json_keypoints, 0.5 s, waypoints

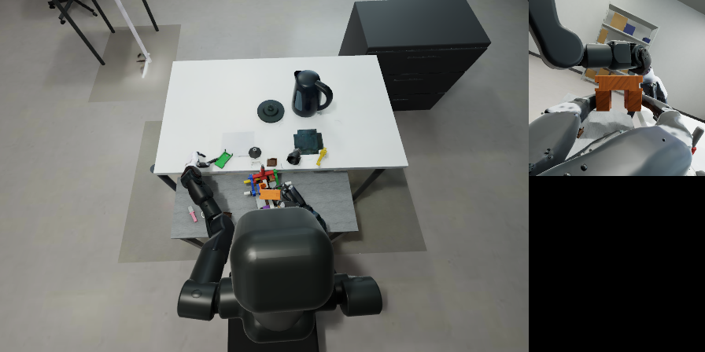R 371 -10 133, -1 99 13, 92 -4 39, 38, tips -2 95 168, -4 155 182, -10 98 117, -31 99 119, -48 100 120. L 593 312 37, 23 -46 -86, 86 51 -4, 40, tips -7 106 159, -6 171 168, 8 110 110, 33 113 109, 41 114 111. Camera 40 24 1092, 40 1 -92, -2 -100 -2
{"right": {"points": [372.1, -129.2, 118.2, 344.4, -8.9, 121.9, 397.9, -11.4, 144.6], "thumb": [-1.7, 95.3, 168.0], "index": [-3.6, 155.1, 182.0], "middle": [-9.6, 97.7, 117.0], "ring": [-30.6, 98.9, 118.9], "little": [-47.8, 100.4, 120.4]}, "left": {"points": [565.6, 367.8, 140.0, 619.1, 327.4, 36.0, 567.5, 296.9, 38.6], "thumb": [-7.0, 106.2, 159.1], "index": [-6.4, 170.6, 167.6], "middle": [7.8, 109.5, 109.6], "ring": [32.7, 112.7, 109.3], "little": [41.3, 114.3, 110.9]}}

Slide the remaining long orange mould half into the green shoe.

{"right": {"points": [372.2, -129.5, 118.0, 362.2, -10.0, 129.2, 380.6, -10.8, 137.0], "thumb": [-1.7, 95.2, 168.1], "index": [-3.5, 154.8, 182.0]}, "left": {"points": [567.6, 356.3, 113.5, 618.3, 314.1, 9.3, 569.0, 285.1, 12.8], "thumb": [-7.0, 106.1, 159.1], "index": [-6.4, 170.7, 167.6]}}
